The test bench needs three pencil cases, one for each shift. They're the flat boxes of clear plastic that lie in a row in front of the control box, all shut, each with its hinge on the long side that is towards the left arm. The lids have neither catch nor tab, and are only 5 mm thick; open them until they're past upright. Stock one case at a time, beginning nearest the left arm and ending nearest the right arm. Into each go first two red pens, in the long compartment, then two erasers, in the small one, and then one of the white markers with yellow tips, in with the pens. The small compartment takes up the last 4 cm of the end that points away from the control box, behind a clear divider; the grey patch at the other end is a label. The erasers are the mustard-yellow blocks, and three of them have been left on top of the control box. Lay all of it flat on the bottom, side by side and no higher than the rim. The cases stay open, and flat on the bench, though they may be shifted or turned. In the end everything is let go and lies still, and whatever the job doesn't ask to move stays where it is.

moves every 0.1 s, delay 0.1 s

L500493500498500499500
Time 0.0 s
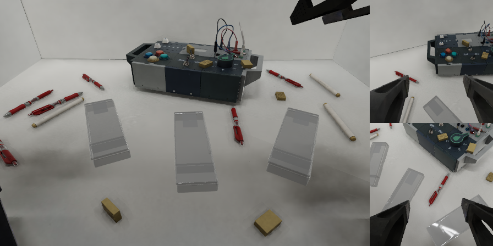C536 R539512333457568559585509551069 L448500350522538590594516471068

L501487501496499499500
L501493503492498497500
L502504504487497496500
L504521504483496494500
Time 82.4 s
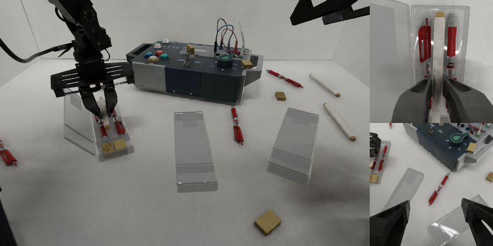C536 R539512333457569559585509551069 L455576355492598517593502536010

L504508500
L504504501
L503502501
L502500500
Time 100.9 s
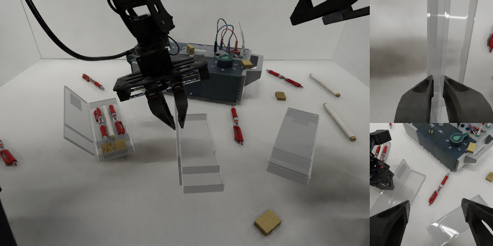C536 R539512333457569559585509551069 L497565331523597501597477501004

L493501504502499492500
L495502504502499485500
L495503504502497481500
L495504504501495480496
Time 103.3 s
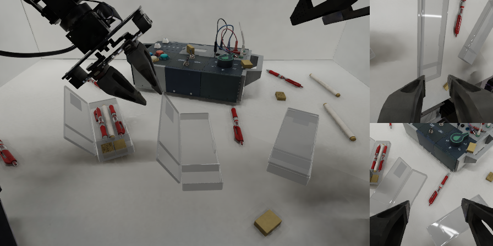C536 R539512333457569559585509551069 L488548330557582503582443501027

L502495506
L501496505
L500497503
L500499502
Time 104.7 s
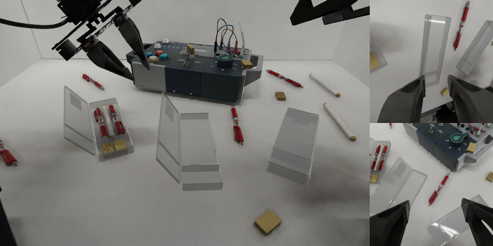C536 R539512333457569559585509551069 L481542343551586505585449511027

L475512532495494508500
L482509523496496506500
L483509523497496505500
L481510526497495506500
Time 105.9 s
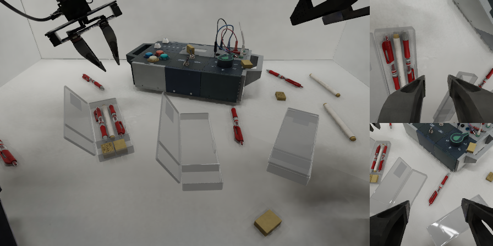C536 R539512333457569559585509551069 L460551371532595503589469533027

L476510532497493507500
L482507524498495505500
L482507524498495505500
L480507527498494506500
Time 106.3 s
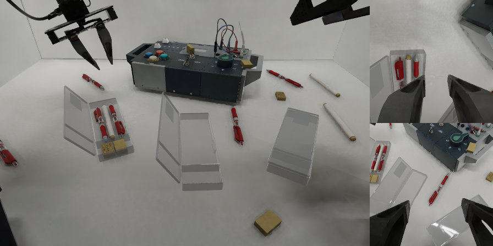C536 R539512333457569559585509551069 L452554381525597502588477541027

L476508532498493507500
L481506524499495506500
L481506525500495506500
L480506528499494506500
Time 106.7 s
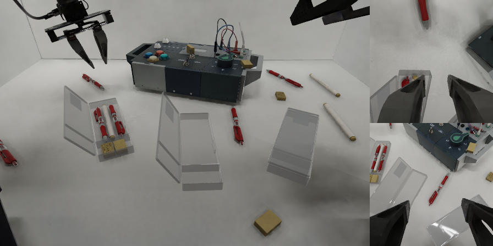C536 R539512333457569559585509551069 L445558390518598501586484548027

L476507533499493507500
L481505525500495505500
L481505525500495506500
L480506529500493507500
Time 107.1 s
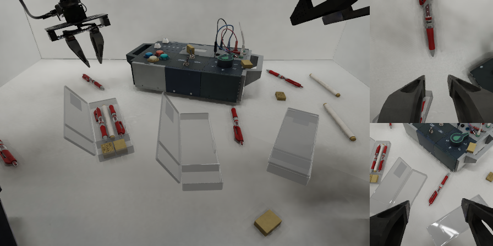C536 R539512333457569559585509551069 L438561400511599501583490555027

L477507531500493507500
L480505524500494506500
L486508516500495504500
L492511512501497504500
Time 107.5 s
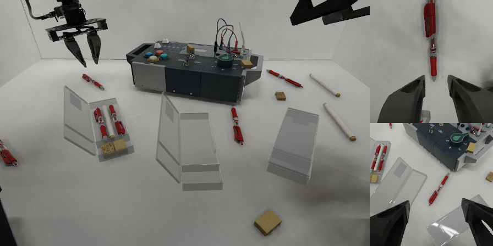C536 R539512333457569559585509551069 L431565408504600500579497561027

L495513509501498503500
L496510509502498503500
L497506507502498503500
L497504507502498502500
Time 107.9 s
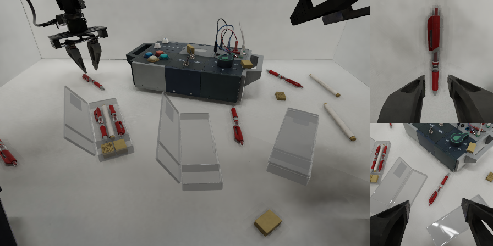C536 R539512333457569559585509551069 L430571410502600499577499563027

L498503506
L498503506501499502500
L498503506
L498502506501498502500
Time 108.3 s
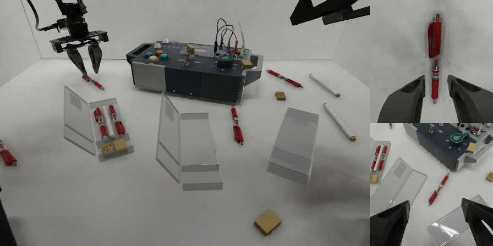C536 R539512333457569559585509551069 L429574411500600499576500564027

L499499504
L500496503
L500495503
L500494503
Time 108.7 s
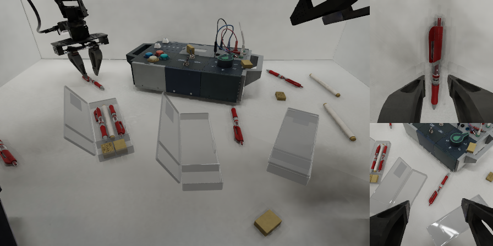C536 R539512333457569559585509551069 L428575412500600499576501566027

L500495503
L500495503
L501495502
L500496502
L501496502
L500496501
L500496501
L500497501
L500497501
L500497501
L500497501
L500497501
L500498500
L500498500
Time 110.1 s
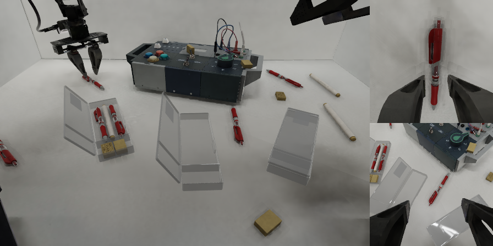C536 R539512333457569559585509551069 L428574412499600500575501566027

hold
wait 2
L501507499
L502512498
L502516497
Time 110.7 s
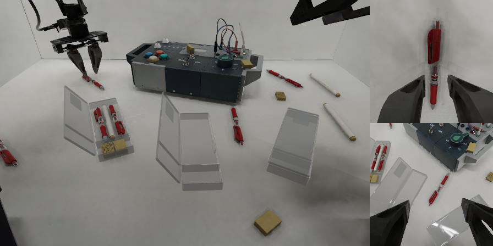C536 R539512333457569559585509551069 L428574413499600501575500566027

L503518495
L503519495
L503520494
L503523494
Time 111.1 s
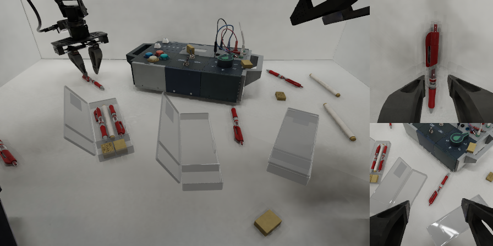C536 R539512333457569559585509551069 L428575414499600503575499566027

L503523493
L503522493
L503520494
L503518493
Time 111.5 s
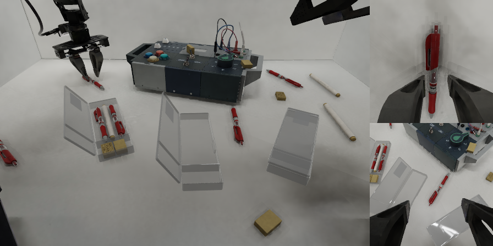C536 R539512333457569559585509551069 L428578414499600503575499566027

L503516493
L503515494
L503515493
L503515493
L503512495
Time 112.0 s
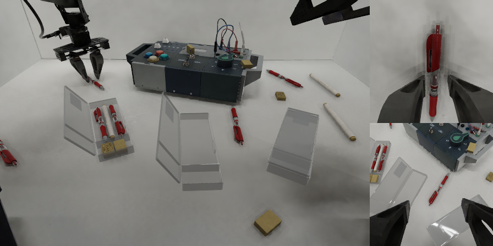C536 R539512333457569559585509551069 L428580413499600502575500566027

L503507497
L502503498
hold
hold
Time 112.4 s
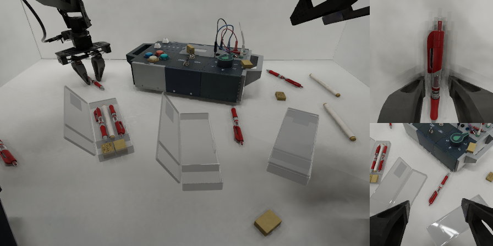C536 R539512333457569559585509551069 L429582412499600500575501566027

hold
hold
L499500500501500500473
L500500500501500500473
L500499500500500500486
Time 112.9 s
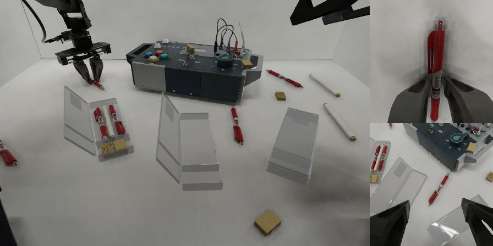C536 R539512333457569559585509551069 L429582412499600501575500566009

L500499501500500500491
L500499500500500500491
L500499500500500500491
L500490500
L501481499
L506464495501502500491
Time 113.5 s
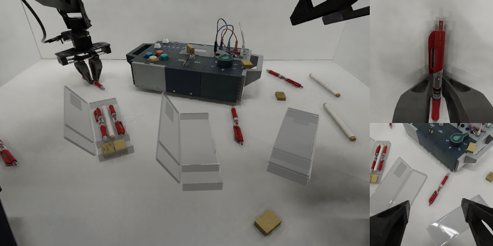C536 R539512333457569559585509551069 L429582411499600500575501566009

L510449493502505500491
L520439486503509500491
L528439478502511500491
L532454473502511500491
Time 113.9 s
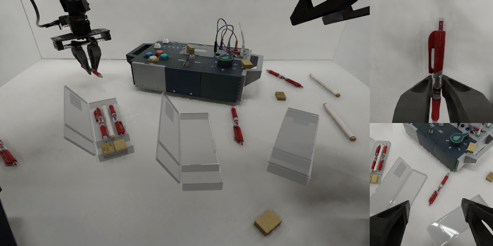C536 R539512333457569559585509551069 L434566405499600499580501560009

L531470473502510500491
L530481473502508500491
L520487481502506501491
L520489481502506501491
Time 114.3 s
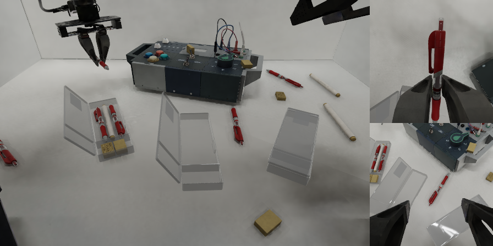C536 R539512333457569559585509551069 L445560395499600500586501551009

L523491478501506500491
L528490474502506500491
L523491480502505500491
L523492480502506500491
